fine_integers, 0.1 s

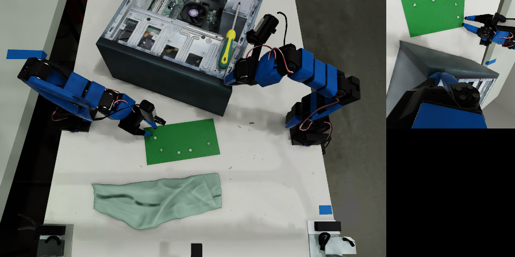R 35 -65 183, 8 65 -76, -15 76 63, 0. L -38 104 44, -10 -55 -83, -89 42 -16, 16. Camera -266 5 678, 34 -2 -94, 5 -100 4
3482,-6549,18295,-1722,28266,10295,0,-3823,10442,4402,13830,-22995,6079,1630

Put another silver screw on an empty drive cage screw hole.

3686,-6609,17497,-1723,28266,10294,0,-4235,10607,3420,13729,-23038,6056,1753
